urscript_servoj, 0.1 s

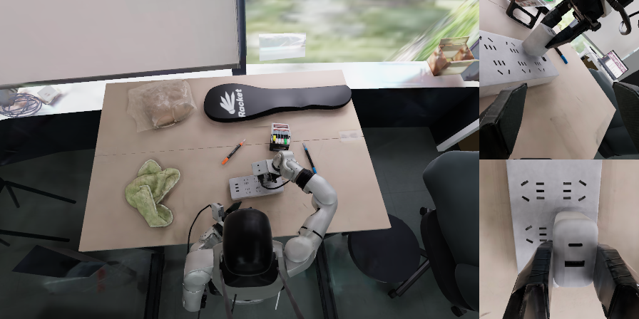R joints -90 -52 77 11 23 33 69, 321 -97 69, -2 25 -97, 99 12 1, 29. L joints 19 12 -9 -45 -50 37 -15, 196 6 97, 66 -75 -5, -49 -48 73, 69. Camera -29 13 1066, 39 0 -92, -4 -100 -2
servoj([-1.5776, -0.9043, 1.3367, 0.1870, 0.3935, 0.5813, 1.2020]) # right
rq_move(166) # right
servoj([0.3233, 0.2178, -0.1549, -0.7885, -0.8806, 0.6439, -0.2685]) # left
rq_move(41) # left

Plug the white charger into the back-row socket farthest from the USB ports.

servoj([-1.5620, -0.8995, 1.3410, 0.1853, 0.3903, 0.5763, 1.1841]) # right
rq_move(255) # right
rq_move(40) # left
